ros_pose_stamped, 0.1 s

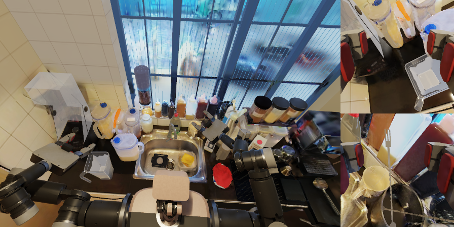R 691 -192 249, 82 40 -40, 56 -70 45, 106. L 342 499 410, 79 -1 -62, -30 -88 -37, 106. Camera -116 4 1222, 65 2 -76, 6 -100 2
right_pose: {position: {x: 0.6913, y: -0.1923, z: 0.2490}, orientation: {x: 0.743, y: 0.388, z: 0.545, w: 0.019}}
right_gripper: {position: 0.1060}
left_pose: {position: {x: 0.3418, y: 0.4990, z: 0.4098}, orientation: {x: -0.872, y: 0.221, z: -0.424, w: 0.104}}
left_gripper: {position: 0.1057}

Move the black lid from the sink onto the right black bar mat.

right_pose: {position: {x: 0.6855, y: -0.1956, z: 0.2618}, orientation: {x: 0.743, y: 0.387, z: 0.545, w: 0.019}}
right_gripper: {position: 0.1059}
left_gripper: {position: 0.1060}
